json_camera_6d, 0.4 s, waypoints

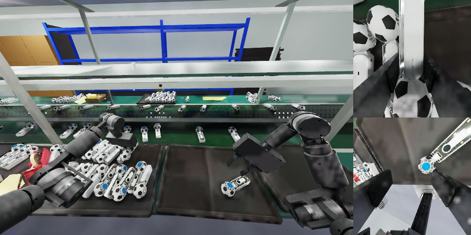R 272 231 524, -46 74 50, 81 58 -12, 63. L -316 209 769, 8 68 73, 99 6 -16, 29. Base. Camera 637, -2 -87 -49
{"right": {"position": [0.272, 0.231, 0.524], "rotation": [0.373, -0.349, 0.860, 0.808, 0.577, -0.116], "gripper": 0.063}, "left": {"position": [-0.316, 0.209, 0.769], "rotation": [0.153, -0.734, 0.662, 0.985, 0.061, -0.160], "gripper": 0.029}, "base": [0.000, 0.000, 0.000]}

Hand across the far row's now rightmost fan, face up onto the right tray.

{"right": {"position": [0.273, 0.231, 0.524], "rotation": [0.373, -0.349, 0.860, 0.808, 0.577, -0.116], "gripper": 0.064}, "left": {"position": [-0.276, 0.171, 0.726], "rotation": [0.400, -0.740, 0.541, 0.909, 0.244, -0.339], "gripper": 0.000}, "base": [0.000, 0.000, 0.000]}
